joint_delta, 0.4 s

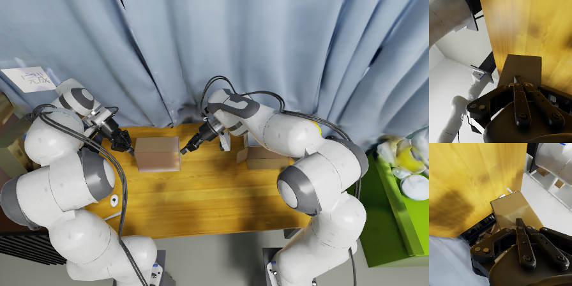R joints 22 10 6 -122 65 116 -81, 412 119 262, -33 76 -56, -81 8 59, 0. L joints 7 3 12 -119 -25 83 109, 401 321 277, -41 -57 -71, 89 -7 -45, 0. Camera -134 10 1202, 53 -2 -85, -2 -100 0

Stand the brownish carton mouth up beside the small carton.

R441478481418670336584500 L521620507588369299314501
